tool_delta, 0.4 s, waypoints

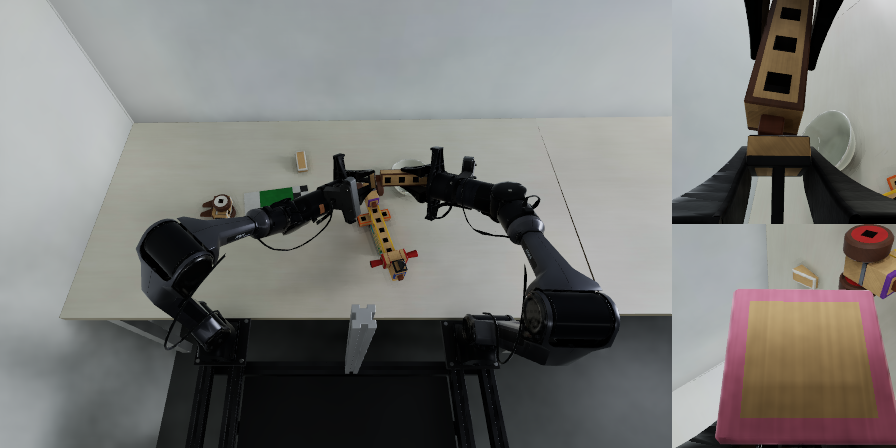R 163 671 491, -69 44 58, 3 81 -58, 31. L 74 687 496, 80 23 55, 17 80 -58, 30. Camera 934, 0 88 48, 100 0 0

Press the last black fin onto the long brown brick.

R498503502499499499469 L516488494502503501470
